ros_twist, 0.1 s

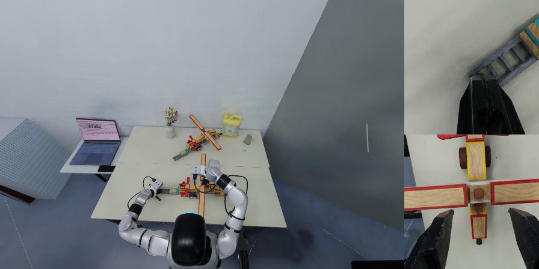R 309 -40 241, 1 25 -97, 100 -7 0, 51. L 317 250 22, 47 -35 -81, -60 -80 0, 0. Camera -57 -44 1066, 65 2 -76, 3 -100 -1

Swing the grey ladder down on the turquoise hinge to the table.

right_twist: {linear: {x: 0.000, y: 0.000, z: 0.000}, angular: {x: 0.00, y: 0.00, z: 0.00}}
right_gripper: {position: 0.052}
left_twist: {linear: {x: -0.001, y: 0.000, z: 0.005}, angular: {x: 0.00, y: 0.00, z: 0.00}}
left_gripper: {position: 0.000}
